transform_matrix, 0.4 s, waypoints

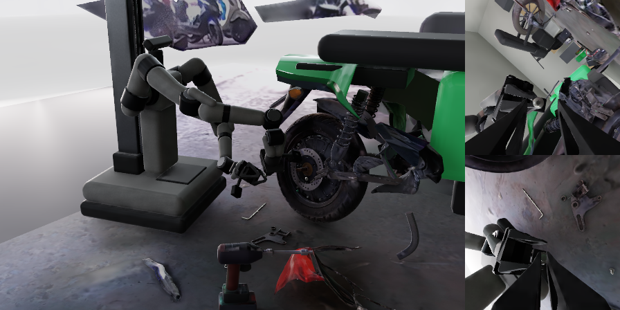R 498 -104 302, -28 52 -81, 47 -66 -59, 7. L 464 -89 272, 82 -56 9, 48 61 -63, 39. Camera 927 -1647 956, -33 88 -34, 94 35 0
right matrix: 0.840 0.466 -0.279 0.498 0.540 -0.661 0.522 -0.104 0.058 -0.589 -0.806 0.302; gripper: 0.007
left matrix: -0.298 0.481 0.825 0.464 -0.566 0.607 -0.558 -0.089 -0.769 -0.633 0.092 0.272; gripper: 0.039

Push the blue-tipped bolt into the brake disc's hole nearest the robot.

right matrix: 0.834 0.474 -0.283 0.499 0.548 -0.650 0.526 -0.099 0.065 -0.594 -0.802 0.304; gripper: 0.000
left matrix: -0.302 0.486 0.820 0.464 -0.563 0.604 -0.565 -0.089 -0.770 -0.632 0.091 0.272; gripper: 0.040
